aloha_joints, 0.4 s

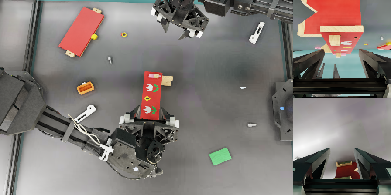R joints -28 21 -4 3 68 85, 214 -48 109, 1 11 -99, -41 -91 -10, 41. L joints -22 31 -5 42 85 58, -32 18 93, 71 -3 -71, 4 100 0, 60. Camera -173 14 812, 25 2 -97, 3 -100 -1
[-0.390, 0.541, -0.092, 0.727, 1.477, 1.019, 0.99, -0.497, 0.364, -0.072, 0.044, 1.181, 1.479, 0.68]

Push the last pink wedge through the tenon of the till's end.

[-0.390, 0.541, -0.092, 0.727, 1.477, 1.019, 1.00, -0.636, 0.340, 0.091, 0.059, 1.018, 2.129, 0.70]
